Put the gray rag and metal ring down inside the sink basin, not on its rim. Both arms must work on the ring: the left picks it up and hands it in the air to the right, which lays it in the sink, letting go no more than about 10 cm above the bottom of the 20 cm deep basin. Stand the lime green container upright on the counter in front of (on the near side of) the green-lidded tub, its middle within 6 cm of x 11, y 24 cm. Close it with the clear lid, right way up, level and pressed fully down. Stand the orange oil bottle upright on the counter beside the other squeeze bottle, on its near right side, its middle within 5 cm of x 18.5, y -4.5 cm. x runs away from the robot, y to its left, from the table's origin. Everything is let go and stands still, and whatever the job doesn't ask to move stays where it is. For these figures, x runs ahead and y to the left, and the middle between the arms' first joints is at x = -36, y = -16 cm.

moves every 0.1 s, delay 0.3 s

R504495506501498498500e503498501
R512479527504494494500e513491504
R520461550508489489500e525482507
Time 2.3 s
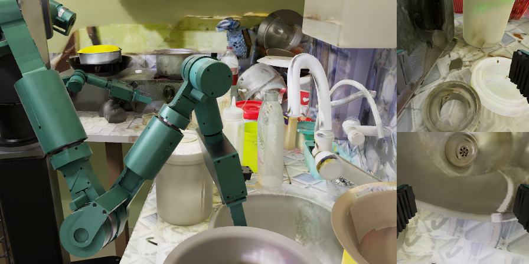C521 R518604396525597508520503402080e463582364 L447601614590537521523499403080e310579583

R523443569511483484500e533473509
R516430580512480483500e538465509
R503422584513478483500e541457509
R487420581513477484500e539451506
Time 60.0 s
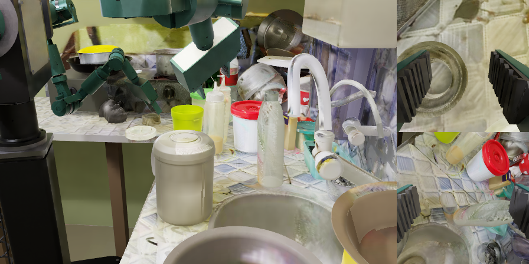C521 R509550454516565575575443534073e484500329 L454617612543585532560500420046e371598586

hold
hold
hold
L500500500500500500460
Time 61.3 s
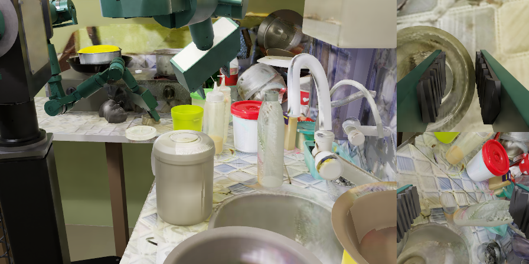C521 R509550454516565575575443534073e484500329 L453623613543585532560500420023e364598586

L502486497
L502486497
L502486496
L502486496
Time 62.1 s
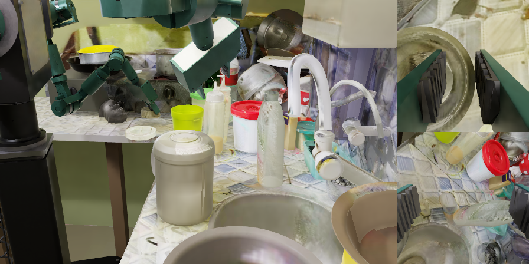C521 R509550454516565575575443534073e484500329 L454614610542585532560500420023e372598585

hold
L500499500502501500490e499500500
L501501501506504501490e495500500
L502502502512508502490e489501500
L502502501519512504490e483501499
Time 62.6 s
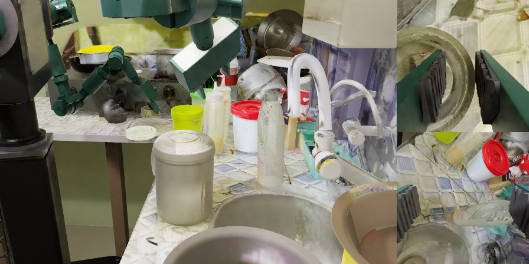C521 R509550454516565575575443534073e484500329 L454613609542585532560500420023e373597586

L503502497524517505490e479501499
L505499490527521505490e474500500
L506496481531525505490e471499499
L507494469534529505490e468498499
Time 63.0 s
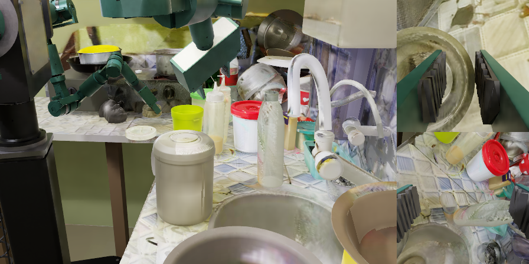C521 R509550454516565575575443534073e484500329 L455613610545578543547520414023e368598586

L506493455535532505490e468497498
L504491438537535505490e467495498
L499491423536537503490e467494497
L491491410535539502490e466492498
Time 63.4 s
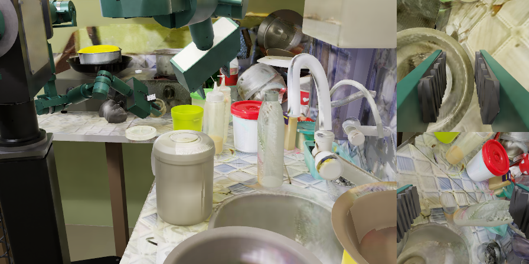C521 R509550454516565575575443534073e484500329 L458611599561557555511563423023e356597585

L481493400533538501490e468492497
L471494397529536499490e471491497
L464494403525534497490e473491498
L459494411522531496490e476491498
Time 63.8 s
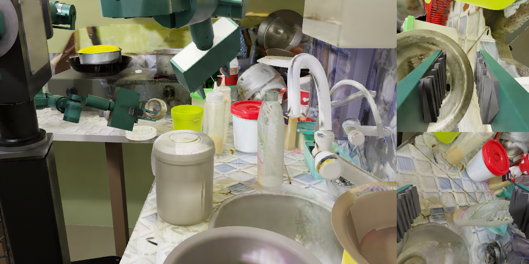C521 R509550454516565575575443534073e484500329 L456608565586533538477593471022e343594585

L460495426517525497490e481492497
L468496446512517497490e487495497
L480498468507510498490e493497498
L492499487503504499490e497499500
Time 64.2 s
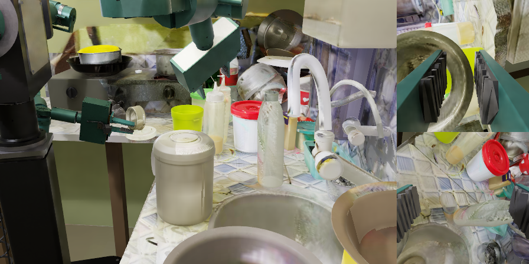C521 R509550454516565575575443534073e484500329 L441605526598521503478596517022e333591584

L498499497
hold
L499499499
L499499498
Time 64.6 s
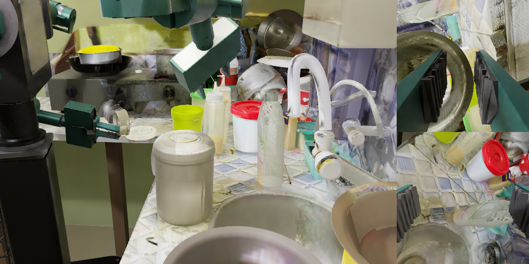C521 R509550454516565575575443534073e484500329 L434605515598519492484594529022e330590583

L499499498
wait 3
R496505506500499502500e504502506
R482519523500498507500e513508520
R463536543500497514500e523518539
R442549558501496520500e528530555
R423555564501495524500e525541565
R408552562501494526500e518548569
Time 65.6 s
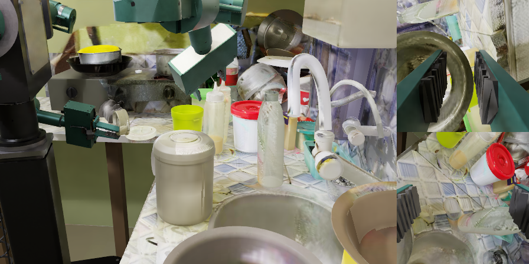C521 R504554461510565575578448534073e488503335 L434604515598519492484594529022e329590583

R399545557501494527500e508552568
R403532546500495525500e500550560
R419520533500496521500e494541547
R449510519500498513500e494525528
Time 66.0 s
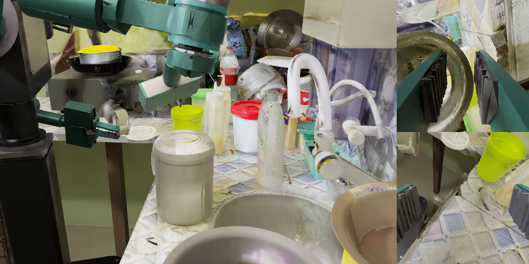C521 R471576488481562577589478539073e497519360 L434604515598519492484594529022e329590583

R480503507500499505500e497509511
R496501501
hold
hold
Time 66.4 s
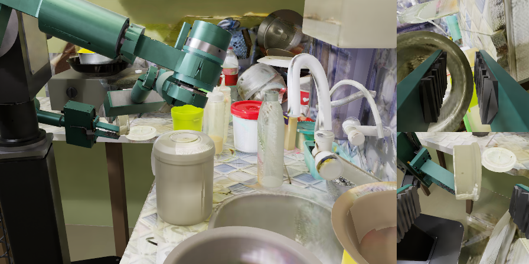C521 R443584500463555575590502543073e496534378 L434604515598519492484594529022e329590583

hold
R496507515e498505516
R485519542e490517544
R479520546e487520549
R486510523e492511525
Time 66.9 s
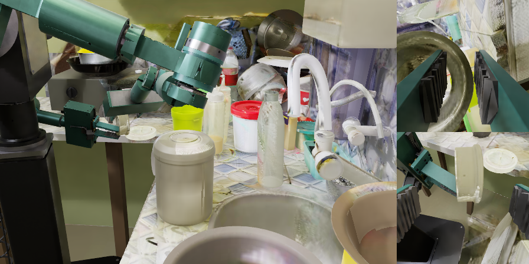C521 R443585501463554576590502543073e496535380 L434604515598519492484594529022e329590583

R495501504
hold
hold
hold
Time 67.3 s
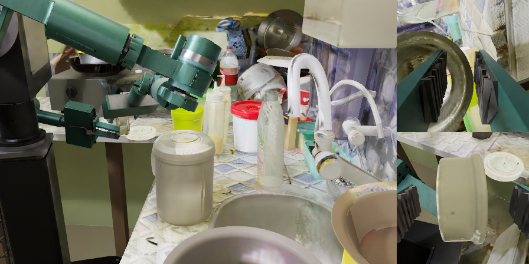C521 R438590514463554576590501543073e493539393 L434604515598519492484594529022e329590583

R500500500500500500494
R500500500500500500494
R500500500500500500488
R500500500500500500488
R500500500500500500488
R500500500500500500488
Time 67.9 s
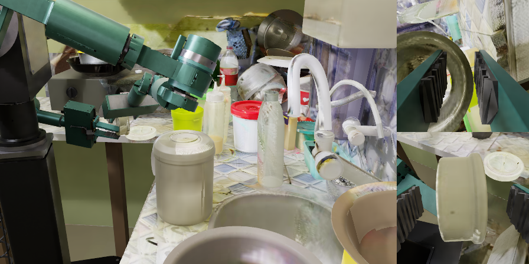C521 R438590514463554576590501543066e493539393 L434604515598519492484594529022e329590583

R500500500500500500488
R500500500500500500488
R500500500500500500488
R500500500500500500488
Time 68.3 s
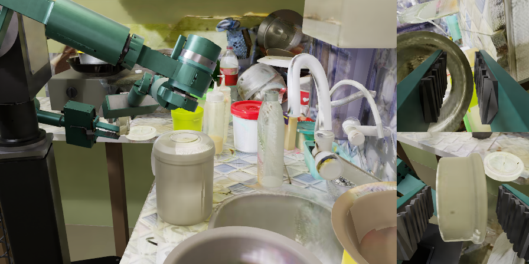C521 R438590514463554576590501543049e493539393 L434604515598519492484594529022e329590583

R500500500500500500488
R500500500500501500488
R500500500500501500494
R500500500500500500494
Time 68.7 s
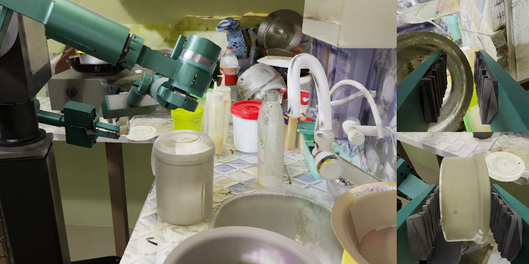C521 R438590514463554575590501544035e493540393 L434604515598519492484594529022e329590583

R500500500500500500494
R500500500500500500504
hold
hold
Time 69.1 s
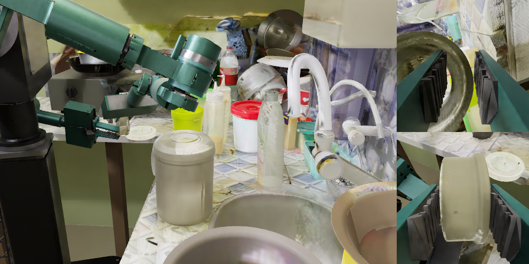C521 R438590514463554576590501544035e493539393 L434605515598519492484594529022e329590583

L500500500500500500518
L500500500500500500518
L500500500499500500513
hold
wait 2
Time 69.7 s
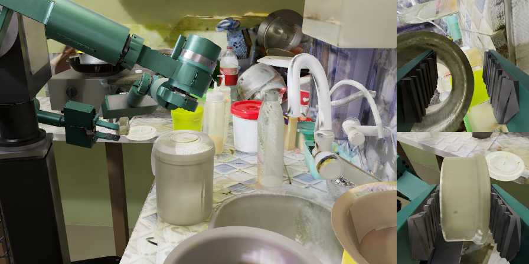C521 R438590514463554576590502543035e493539393 L434604515598519492484594529038e329590583

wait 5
L489499498e494497501
L469497494e483492500
L465496493e481490500
L483498497e491495500
L497500500
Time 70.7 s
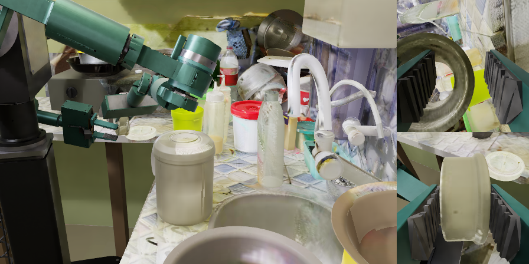C521 R438590514463554576590502543035e493539393 L430604514598519492484595528039e328589583

hold
hold
hold
R507499498500500498500e502496497
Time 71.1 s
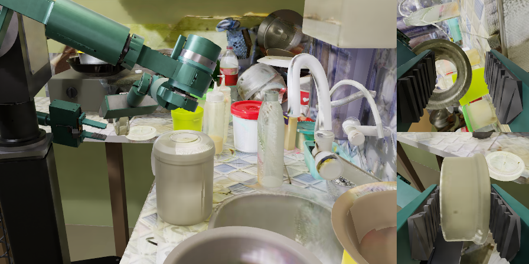C521 R438590514463554576590502543035e493539392 L423603512598519492484595528039e324587583

R527496489500501494500e507487485
R552490477500502489500e512476469
R572483466499503484500e514466455
R585474456499504481500e512458445
R589463446499504479500e506452435
R584456439499504479500e497453431
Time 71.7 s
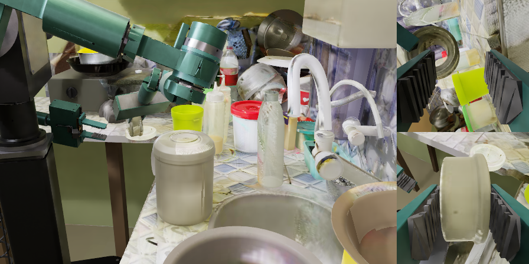C521 R453588507471559576590491542035e496532383 L423603512598519492484595528039e324587583

R577450435500504480500e488455429
R565449435500504481500e480461432
R551451438500504483500e475468439
R537457446500504486500e474477449
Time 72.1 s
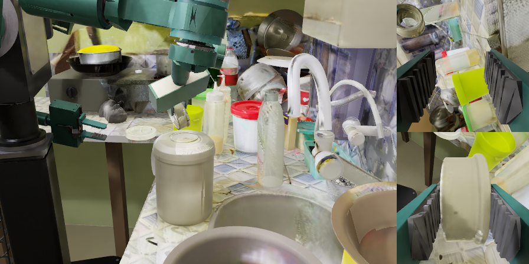C521 R488572483494566575585464538035e496514357 L423603512598519492484595528039e324587583

R525468459500503490500e478485462
R514482476500502494500e486492478
R505493491e495497492
R501499498
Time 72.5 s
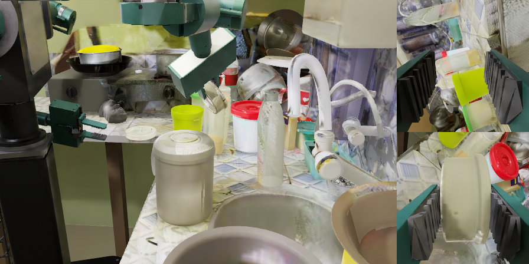C521 R507553458513565575577446534035e487501333 L423603512598519492484595528039e324587583

hold
hold
hold
R505505500499500499500e501502502
